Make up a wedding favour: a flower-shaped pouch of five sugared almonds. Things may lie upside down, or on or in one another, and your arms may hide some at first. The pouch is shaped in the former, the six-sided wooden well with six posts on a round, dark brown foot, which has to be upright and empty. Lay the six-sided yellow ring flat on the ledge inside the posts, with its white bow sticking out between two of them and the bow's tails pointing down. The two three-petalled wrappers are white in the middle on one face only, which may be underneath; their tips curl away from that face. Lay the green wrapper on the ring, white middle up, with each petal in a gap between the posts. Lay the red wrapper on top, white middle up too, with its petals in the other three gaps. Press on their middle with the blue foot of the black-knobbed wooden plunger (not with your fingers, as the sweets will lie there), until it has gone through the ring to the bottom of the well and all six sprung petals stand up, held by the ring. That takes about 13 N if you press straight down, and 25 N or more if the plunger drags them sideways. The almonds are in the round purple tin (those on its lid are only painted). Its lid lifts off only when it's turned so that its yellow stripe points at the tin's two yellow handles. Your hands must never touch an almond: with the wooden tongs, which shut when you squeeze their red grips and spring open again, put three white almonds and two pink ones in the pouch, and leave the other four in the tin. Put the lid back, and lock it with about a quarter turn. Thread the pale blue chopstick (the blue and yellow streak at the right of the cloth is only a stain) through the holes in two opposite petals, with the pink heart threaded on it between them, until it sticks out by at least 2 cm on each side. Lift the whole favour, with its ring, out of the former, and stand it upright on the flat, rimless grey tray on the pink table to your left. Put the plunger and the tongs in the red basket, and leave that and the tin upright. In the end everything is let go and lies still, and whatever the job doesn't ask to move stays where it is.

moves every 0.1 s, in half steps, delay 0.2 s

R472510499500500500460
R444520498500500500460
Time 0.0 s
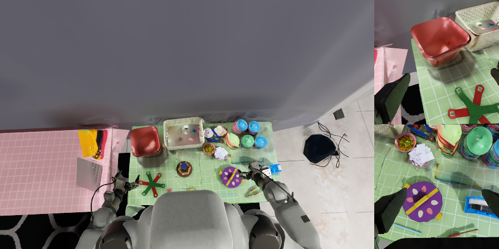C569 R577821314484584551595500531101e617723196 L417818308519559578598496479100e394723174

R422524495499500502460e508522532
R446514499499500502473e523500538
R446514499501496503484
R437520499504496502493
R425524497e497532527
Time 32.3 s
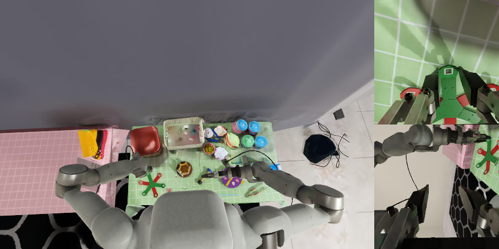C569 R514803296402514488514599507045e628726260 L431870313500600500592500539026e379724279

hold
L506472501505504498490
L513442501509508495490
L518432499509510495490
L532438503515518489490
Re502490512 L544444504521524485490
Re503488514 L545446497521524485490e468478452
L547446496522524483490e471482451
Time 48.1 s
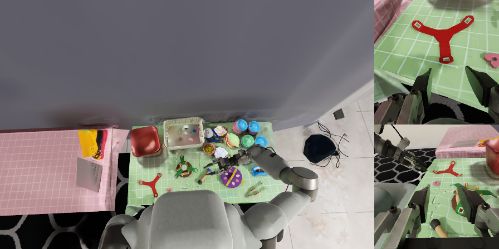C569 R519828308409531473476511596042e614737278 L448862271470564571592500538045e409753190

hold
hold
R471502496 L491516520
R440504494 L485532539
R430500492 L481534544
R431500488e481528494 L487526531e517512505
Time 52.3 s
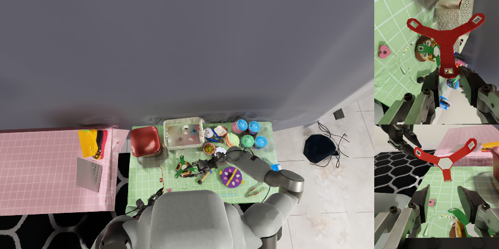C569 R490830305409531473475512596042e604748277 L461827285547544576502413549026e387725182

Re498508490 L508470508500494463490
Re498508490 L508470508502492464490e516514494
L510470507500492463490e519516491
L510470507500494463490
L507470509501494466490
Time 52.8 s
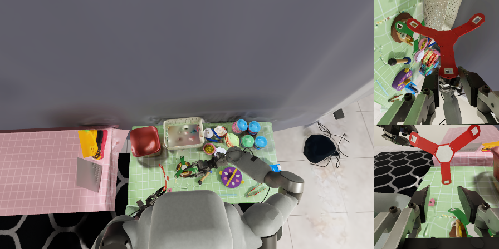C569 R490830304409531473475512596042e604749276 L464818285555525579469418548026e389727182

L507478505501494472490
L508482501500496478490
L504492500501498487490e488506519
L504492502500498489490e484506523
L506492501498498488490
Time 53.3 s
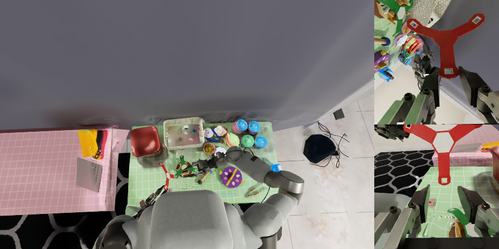C569 R490830305409531473476511596042e604749276 L466812287556510582447428545026e391731182

L506490501501498487490
L504490502501498487490e490508519
L504492502500498489490e483506525
L506492501500500489490
L504494500499500491490
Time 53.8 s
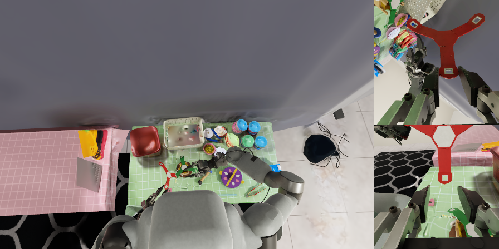C569 R490830305409531473475511596042e604749276 L466809287555504583439434544026e389732186

hold
Le493502510
Le493500510
hold
hold
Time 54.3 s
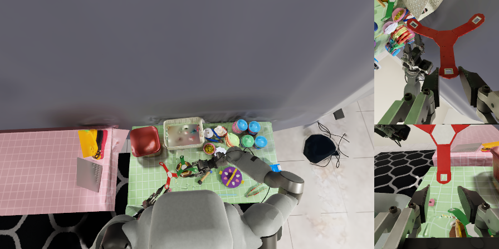C569 R490830305409531473475512596042e604749276 L467808287555501583436437544026e387733188

hold
R484504497
R470510494
R461510490
R463514489502500501500 Le484500523
R465514490 Le479500528
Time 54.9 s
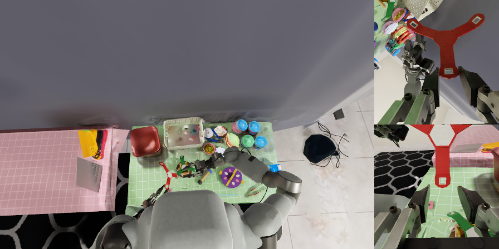C569 R486831304409531473475511596042e602751276 L467808287555502583436437544026e387733189

R465512490 L505500498
R479508493499500502460
R493504495499498502460e492508494
R503504499500500500470
R503502503501500498475
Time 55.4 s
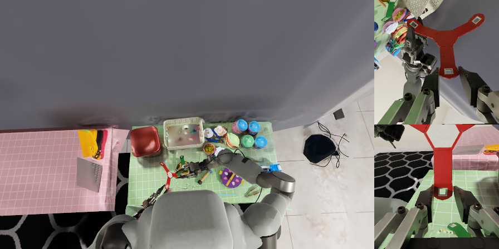C569 R478833302408530473475510596028e598754277 L467809287555502583436437544026e385733191

R504502502501500498475
R503502503500500500475
R504502502 L500498500500500500519
R504502502 L498500499500500500519
R504502502 L497500501500500500516
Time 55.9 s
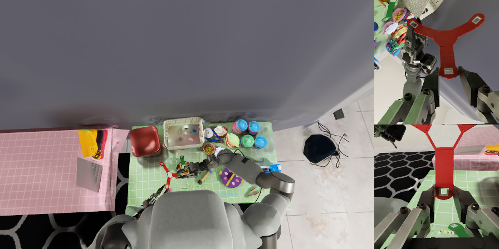C569 R478833302409530472474510596026e597754276 L467809287555502583436437544027e385733192

L500502500500500500505
hold
hold
hold
R509510515509494489490 L488500477
R522522529516486477490 L474500459
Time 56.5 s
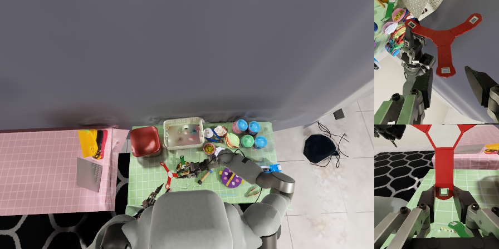C569 R479834302409530473475510596026e597754277 L467808287555501583436437544044e384733192

R527520540520482474490 L464504448e474472511
R526520537519482476490 L464504446e474474515
R525522532519482476490 L483506464
R523522532517482475490 L495506485
R522518531517482475490
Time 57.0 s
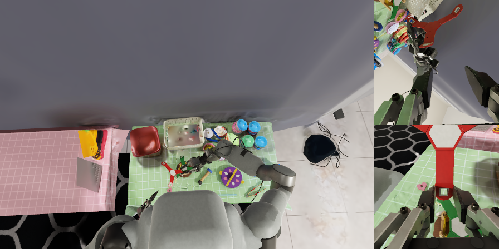C569 R486840310421552468464503593026e597749284 L461808278555501583436437543044e380729193

R523520534517482475490 Le488500519
R523520532517480475490 Le486500522
R523522534519480476490
R525524534520482474490
R525524532518482473490
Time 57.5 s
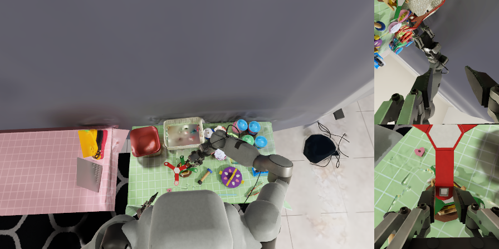C569 R493847319442575467449499586026e593744294 L461808277556501583436437544044e379728196

R511510515508488486490
R509510515507492488490e485500509 Le488502523
R523520518512490483490e485500509 Le487502525
R511514520511490485490
R504506510506494492490
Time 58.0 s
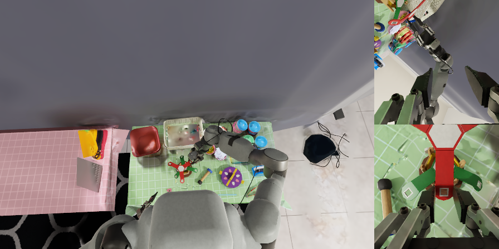C569 R499852326461588471439499579026e589742300 L460808277555501583436437544044e378728197

R506506507505494493490
R509510508506494492490
R505508509506494492490 Le490502519
R506506507503494493490 Le489502521
R507506505502496494490
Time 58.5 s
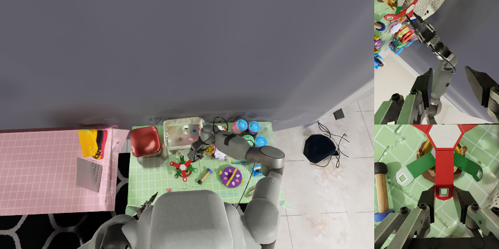C569 R501854329470592475434499575026e586741302 L460809277555501583436437544044e377728199

R506506507504496495490
R507506505504496495490
R502504505504496495490
R500502504
hold
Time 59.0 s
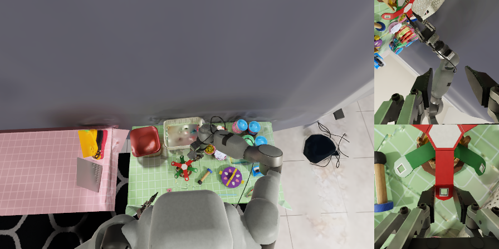C569 R503855331476594477432500573026e584740303 L460809277555501583436437544044e376729201

Le495500511
Le495500511
hold
hold
hold
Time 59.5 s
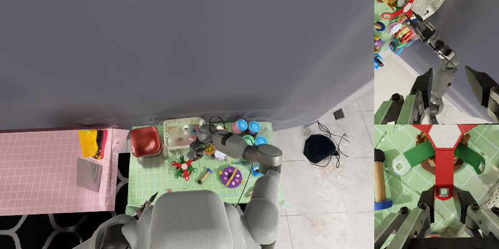C569 R503855332477595478431500573026e584740304 L460808277555501583436437544044e376729202

hold
L503510508508508512500
L507520514516516524500
L503526519518518529500
L502528520518518529500
L502526520520518530500
L501526522520518530500
